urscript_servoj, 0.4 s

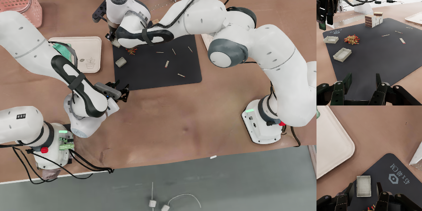R joints 49 60 9 -61 -12 137 9, 492 173 74, 19 24 -95, 78 -62 0, 48. L joints 7 42 -68 -166 145 97 -147, 221 152 50, 73 -46 -50, -53 -85 0, 50. Camera -163 3 1040, 25 -2 -97, -11 -99 -1
servoj([0.8624, 1.0465, 0.1543, -1.0624, -0.2051, 2.3986, 0.1562]) # right
rq_move(115) # right
servoj([0.1169, 0.7328, -1.1792, -2.9054, 2.5386, 1.6978, -2.5582]) # left
rq_move(109) # left

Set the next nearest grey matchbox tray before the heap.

servoj([0.8820, 1.1226, 0.1447, -0.9680, -0.2004, 2.3837, 0.1637]) # right
rq_move(116) # right
rq_move(110) # left
